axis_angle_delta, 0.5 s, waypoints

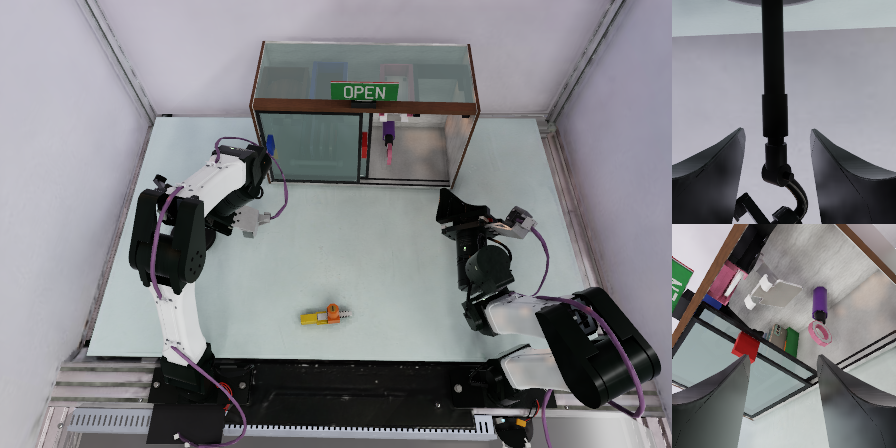R 341 -208 203, 99 -4 16, 10 -62 -78, 46. L 355 366 124, 4 71 -71, -100 7 1, 45. Camera -169 6 955, 51 2 -86, 2 -100 -2

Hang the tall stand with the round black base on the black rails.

right gripper: 4.6
left position: 0.3 1.5 -1.5; rotation: 0.32 -0.68 -0.66 1.0; gripper: 4.6
